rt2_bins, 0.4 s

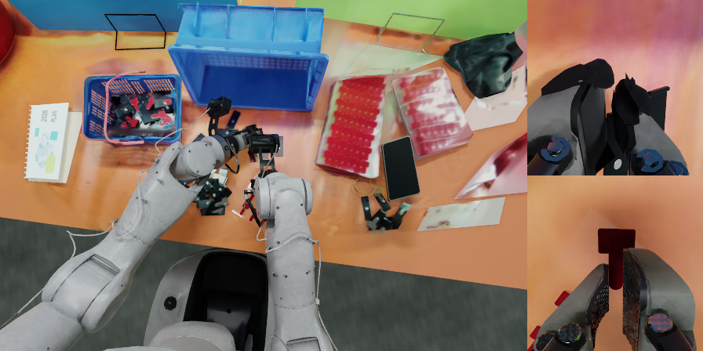R 422 -89 29, 29 17 -94, 19 -97 -11, 7. L 551 -53 14, 55 -55 -62, 11 -69 72, 0. Camera 292 -99 845, 17 2 -99, 13 -99 0

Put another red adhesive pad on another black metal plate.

0 143 131 126 132 128 148 252 127 128 126 127 128 129 255
